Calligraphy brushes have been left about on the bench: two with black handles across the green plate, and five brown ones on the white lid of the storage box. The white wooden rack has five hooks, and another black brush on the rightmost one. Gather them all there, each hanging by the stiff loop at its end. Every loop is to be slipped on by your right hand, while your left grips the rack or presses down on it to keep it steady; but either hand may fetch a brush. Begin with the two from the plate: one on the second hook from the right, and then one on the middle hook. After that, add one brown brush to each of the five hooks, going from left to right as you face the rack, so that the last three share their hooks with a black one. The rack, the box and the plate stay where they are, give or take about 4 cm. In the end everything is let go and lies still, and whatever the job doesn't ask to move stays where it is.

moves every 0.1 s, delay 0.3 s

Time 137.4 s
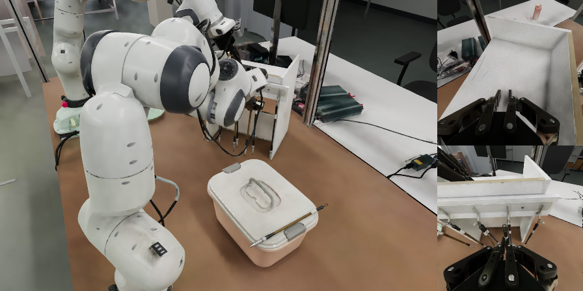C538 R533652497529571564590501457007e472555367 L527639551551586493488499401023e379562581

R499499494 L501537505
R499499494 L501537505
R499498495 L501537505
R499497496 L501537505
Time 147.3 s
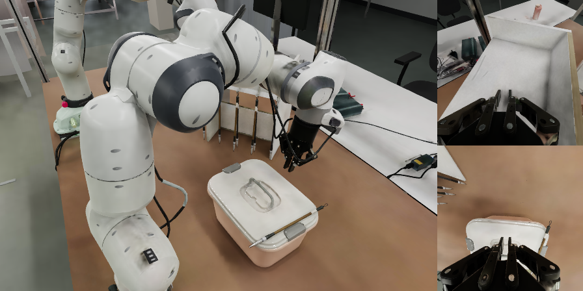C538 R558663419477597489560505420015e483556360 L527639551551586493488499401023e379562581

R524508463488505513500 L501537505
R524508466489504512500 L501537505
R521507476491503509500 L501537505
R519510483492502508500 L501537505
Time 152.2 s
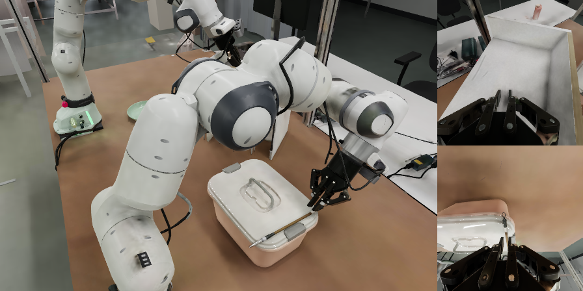C538 R568672393450582471551500414015e504569368 L527639551551586493488499401023e379562581

R506519503 L501537505
R506517503 L501537505
R506515503 L501537505
R506513503 L501537505
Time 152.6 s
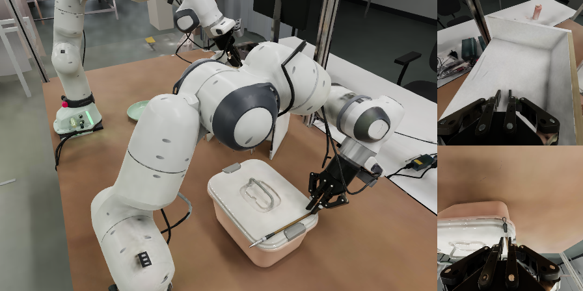C538 R568676393450582471551500414015e505570368 L527639551551586493488499401023e379562581

R506511503500500500484 L501537505
R506509503500500500484 L501537505
R506509503500500500487 L501537505
R506509503500500500493 L501537505
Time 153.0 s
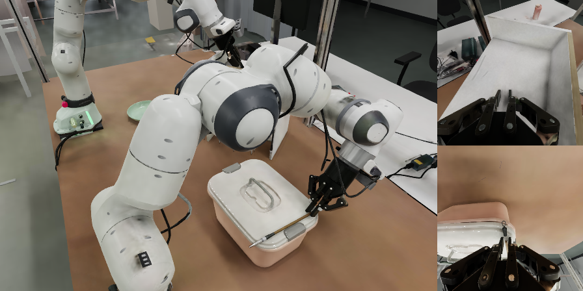C538 R568678393450582471551500414013e505570369 L527639551551586493488499401023e379562581

R506509503500500500493 L501537505
R506509503500500500493 L501537505
R506509503 L501537505
R506509503 L501537505
R506509503 L501537505
R506509503 L501537505
R506500503 L501537505
R506491503 L501537505
R504480507503500500493 L501537505
R502470510505499501493 L501537505
R494454522512499502493 L501537505
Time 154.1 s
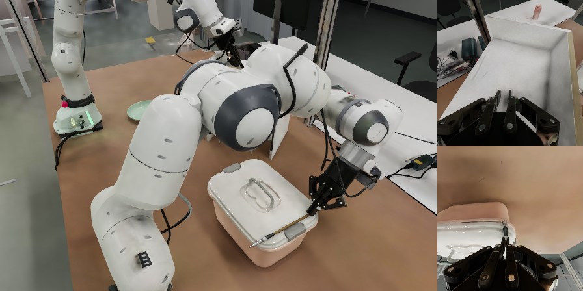C538 R568678393451582471551500414007e505570369 L527639551551586493488499401023e379562581

R486441533519498504493 L501537505
R479435545525498504493 L501537505
R476434549528498503493 L501537505
R473439553529499501493 L501537505
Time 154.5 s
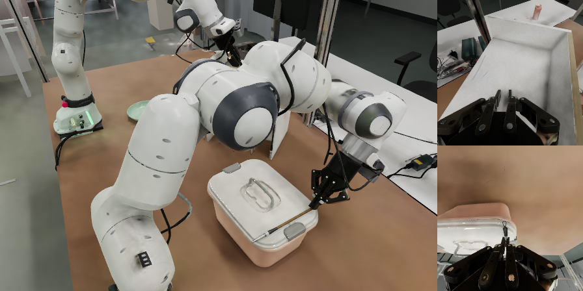C538 R569670398451584476552506415007e503568367 L527639551551586493488499401023e379562581

R470445554529499500493 L501537505
R469456549526499499493 L501537505
R472466545523500497493 L501537505
R474472541522501496493 L501537505
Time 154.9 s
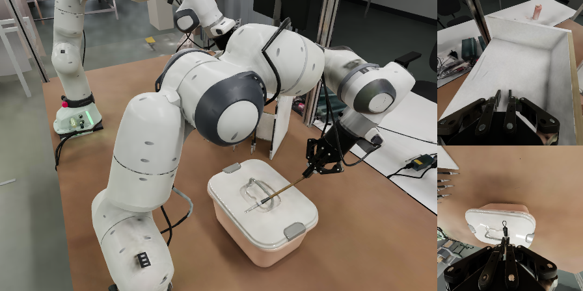C538 R563652414451587499553529420007e496562363 L527639551551586493488499401023e379562581

R480481528516501497493 L501537505
R481483528515501496493 L501537505
R480482532516501495493 L501537505
R478480539518501494493 L501537505
